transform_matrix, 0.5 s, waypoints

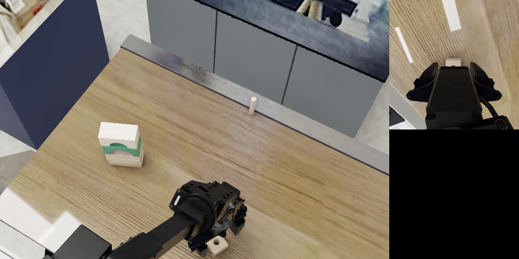R 261 -26 31, 2 1 -100, 89 -46 1, 56. Camera 7 -125 841, 44 24 -87, 47 -88 0
matrix: 0.461 0.887 0.019 0.261 0.887 -0.461 0.005 -0.026 0.014 0.014 -1.000 0.031; gripper: 0.056

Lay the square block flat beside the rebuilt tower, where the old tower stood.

matrix: 0.464 0.885 0.018 0.261 0.886 -0.465 0.002 -0.028 0.010 0.015 -1.000 0.017; gripper: 0.050
